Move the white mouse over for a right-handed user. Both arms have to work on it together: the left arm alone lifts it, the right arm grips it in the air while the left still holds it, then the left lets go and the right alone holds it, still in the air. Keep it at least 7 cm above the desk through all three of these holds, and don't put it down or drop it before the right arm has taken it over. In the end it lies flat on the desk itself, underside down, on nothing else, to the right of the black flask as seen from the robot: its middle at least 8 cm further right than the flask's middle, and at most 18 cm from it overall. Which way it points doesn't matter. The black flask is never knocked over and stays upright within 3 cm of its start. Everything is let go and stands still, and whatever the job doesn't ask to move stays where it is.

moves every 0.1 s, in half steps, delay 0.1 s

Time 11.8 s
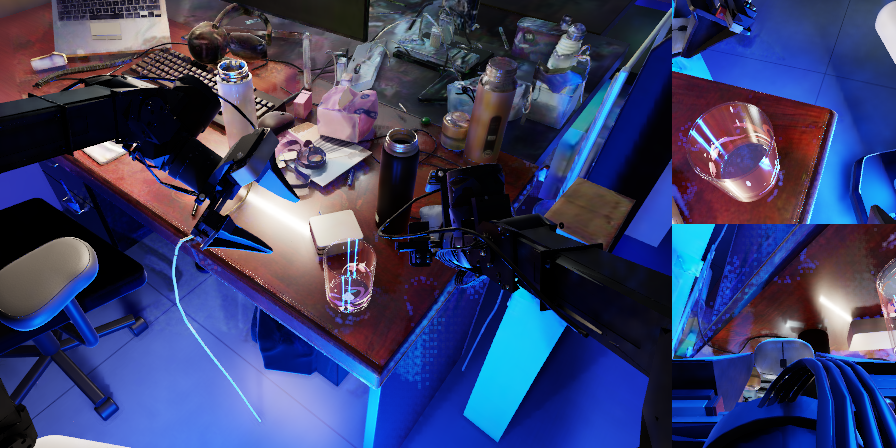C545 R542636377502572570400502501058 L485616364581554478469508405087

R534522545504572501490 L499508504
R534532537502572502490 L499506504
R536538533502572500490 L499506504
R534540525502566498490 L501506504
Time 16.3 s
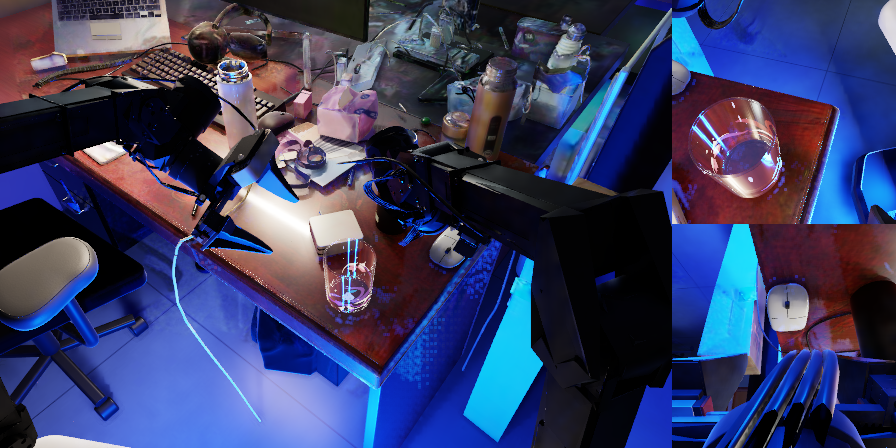C545 R545635384548572550427501568070 L484616365581555479469508405087

hold
hold
hold
hold
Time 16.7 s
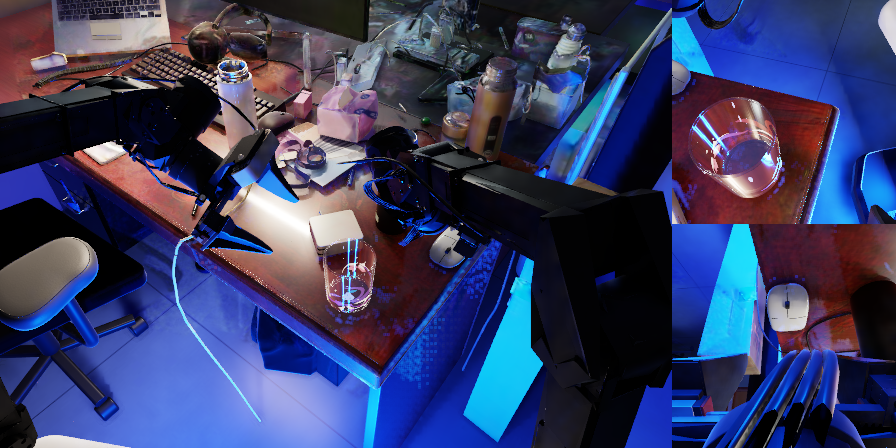C545 R545635384548572550427501568070 L484616365581555479469508405087

done
